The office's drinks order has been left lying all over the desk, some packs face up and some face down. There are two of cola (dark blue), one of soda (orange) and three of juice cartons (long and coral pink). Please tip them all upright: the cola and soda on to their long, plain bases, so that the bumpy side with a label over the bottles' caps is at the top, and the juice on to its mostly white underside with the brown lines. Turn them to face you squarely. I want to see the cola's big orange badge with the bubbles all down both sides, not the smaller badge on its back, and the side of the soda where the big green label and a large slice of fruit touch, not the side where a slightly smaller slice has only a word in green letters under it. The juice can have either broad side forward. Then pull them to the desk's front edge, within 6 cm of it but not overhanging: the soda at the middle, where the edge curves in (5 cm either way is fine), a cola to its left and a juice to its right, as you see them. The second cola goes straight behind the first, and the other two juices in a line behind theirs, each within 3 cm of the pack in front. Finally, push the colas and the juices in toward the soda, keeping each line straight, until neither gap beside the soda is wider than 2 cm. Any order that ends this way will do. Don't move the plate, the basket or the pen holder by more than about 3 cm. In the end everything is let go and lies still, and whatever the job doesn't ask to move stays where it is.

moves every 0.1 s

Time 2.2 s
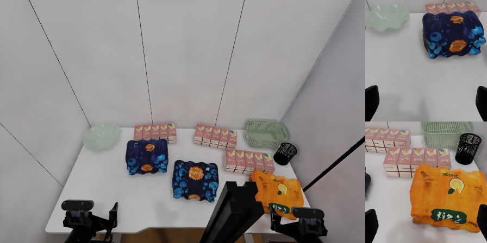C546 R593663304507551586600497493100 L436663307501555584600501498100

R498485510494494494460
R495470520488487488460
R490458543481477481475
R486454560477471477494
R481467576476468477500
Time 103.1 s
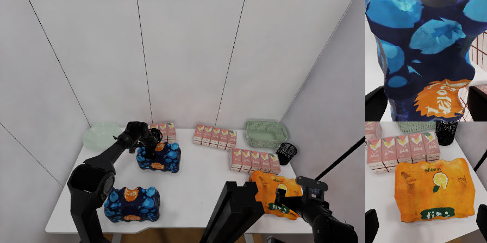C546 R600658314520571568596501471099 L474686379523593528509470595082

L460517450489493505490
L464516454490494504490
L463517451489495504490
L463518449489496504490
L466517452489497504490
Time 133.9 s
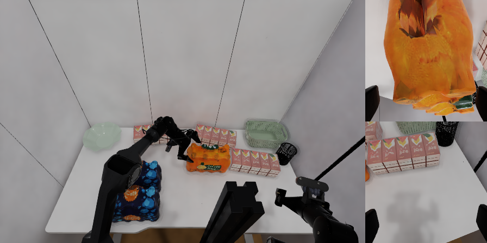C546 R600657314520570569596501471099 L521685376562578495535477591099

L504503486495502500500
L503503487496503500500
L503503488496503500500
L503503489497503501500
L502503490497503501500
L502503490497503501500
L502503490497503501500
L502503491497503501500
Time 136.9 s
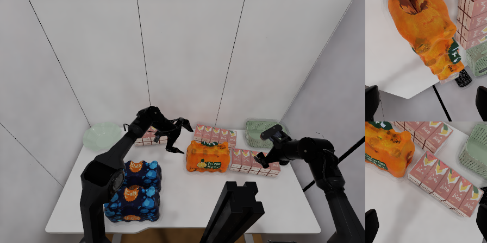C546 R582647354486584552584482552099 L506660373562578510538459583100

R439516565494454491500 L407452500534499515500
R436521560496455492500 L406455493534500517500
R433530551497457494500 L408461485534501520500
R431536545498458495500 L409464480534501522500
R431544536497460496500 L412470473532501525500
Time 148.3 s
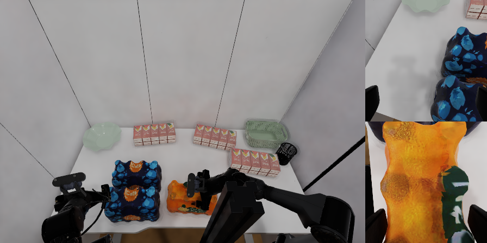C546 R517687328456588519509484598081 L425658316479573566596502529100

R494508482497497490490
R487506482497497491490
R483506483496496493490
R484506485496497496490
R485506487497497497490
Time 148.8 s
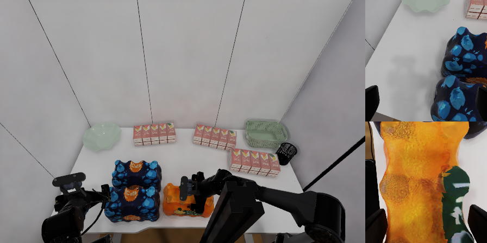C546 R512687325462591518507484598081 L425658316479573566596502529100

R487506488498498497490
R489506489498498497490
R489505490498497498490
R491504491498497498490
R496506493498497498490
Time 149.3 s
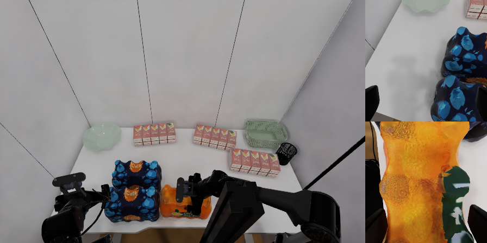C546 R510688323463591517507485599081 L425658316479573566596502529100

R500507494499498498490
R502508494499498498490
R504509495499498498490
R503508495499497498490
R503508495499498498490
R503508495499498498490
R503508495499498498490
R503508495499498498490
R503508495498498498490
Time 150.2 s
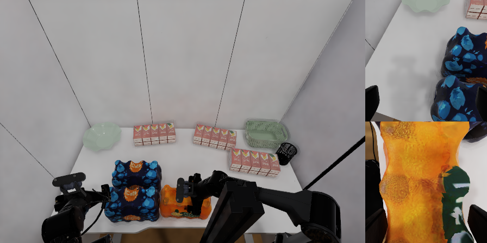C546 R510688323462591517507484599081 L425658316479573566596502529100

R503508495498498498490
R503508495499498498490
R503508495499498497490
R503508495499498497490
R503508495499498497490
R503508494498498497490
R503508495498498497490
R503508495499498497490
R503509495499498497490
R502508497499496499490
R501508500500495500490
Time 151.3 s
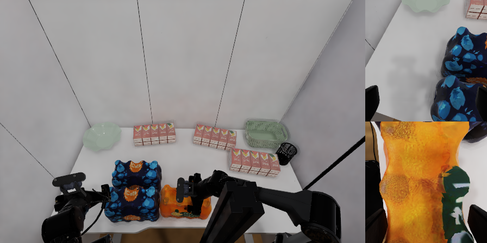C546 R510688323462591517507485599081 L425658316479573566596502529100

R500507501501494500490
R500507500501492499490
R500507500502489498490
R501507500502488498490
R501507499503488498490
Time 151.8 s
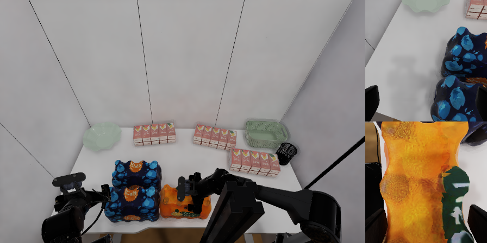C546 R509688324459590514504487599081 L425658316479573566596502529100

R501507500503490497490
R501507500503491497490
R502508500503492497490
R502508499503492497490
R502508499503492497490
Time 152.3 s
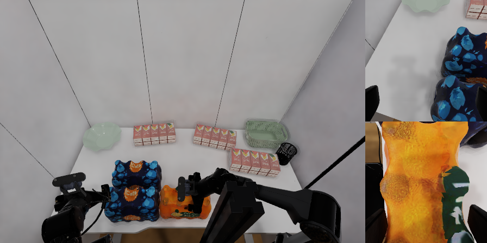C546 R509688324458590513503487599081 L425658316479573566596502529100

R502508499503492496490
R502508499503492496490
R502508499503492496490
R502507499503492496490
R502507499503492496490
R502508499503492496490
R502508499503492496490
R502507499503492496490
R502507499503492496490
R502508499503492496490
R502508499503492496490
R502507499503492497490
R502507499503492496519
R502508499503492496519
R502508499503493496515
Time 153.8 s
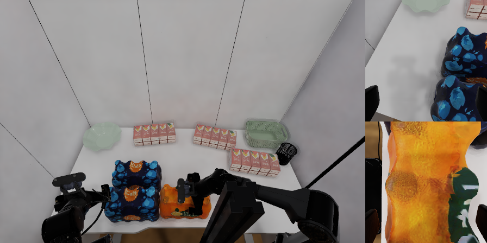C546 R509689324459590512497485599098 L425658316479573566596502529100

R502502499
R502500498
R502500498
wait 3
R501480499
R500461499
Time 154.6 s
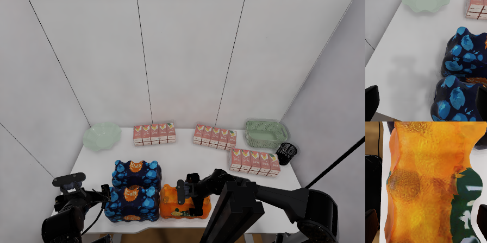C546 R510689323461591512494485599100 L425658316479573566596502529100

R516447515498510500490
R531438534499521502490
R547447553499532503495
R556460567499540502500
R560474575499544501500
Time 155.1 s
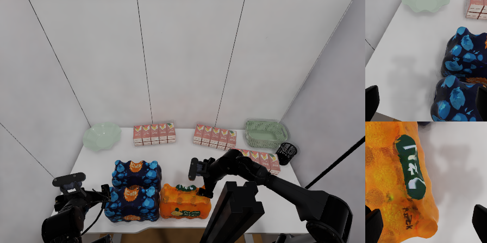C546 R525675336469594515526493596090 L425658316479573566596502529100

R561481577499544501500
R562489577499544501500
R565495576498543500500
R568499573499542500500
R571500570499540500500
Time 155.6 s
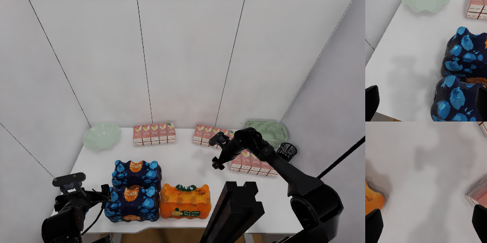C546 R550676362483596521575499566090 L425658316479573566596502529100

R574502567500539500500
R576502564500538500500
R579505562501536500500
R580506560502534499500
R581509558502532499500
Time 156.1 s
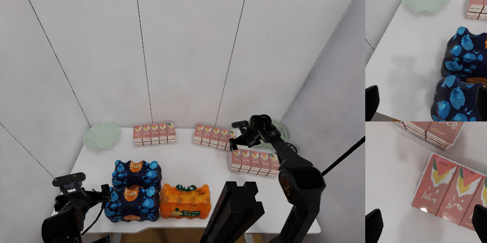C546 R578684385494598519597502522090 L425658316479573566596502529100

R581512556503531499500
R582518551502529499500
R583524545502528498500
R564526531500520498500
R545526519499513498500
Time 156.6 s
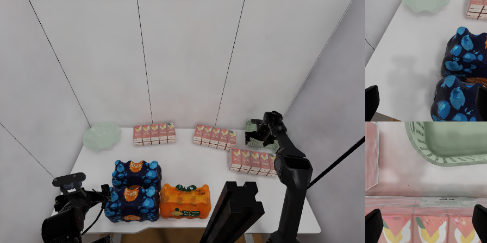C546 R604699400500599514599501488090 L425658316479573566596502529100

R527512511501507498500
R517497510503504498500
R516487510505503498500
R515484510506503498500
R515486509506503498500
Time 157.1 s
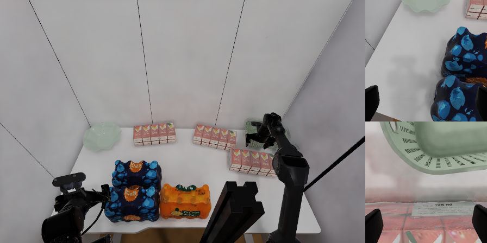C546 R606703401500599511599501486090 L425658316479573566596502529100

R515487508506503498500
R513488507505503498500
R510490505504502498500
R506492505503501499500
R502495504
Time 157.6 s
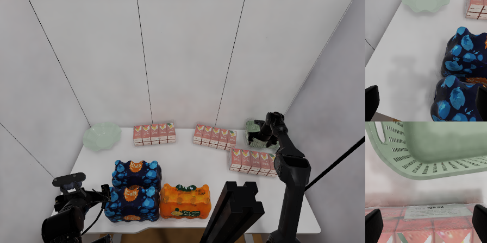C546 R609701402502599514599500484090 L425658316479573566596502529100

R500498502
hold
hold
hold
hold
R499514500
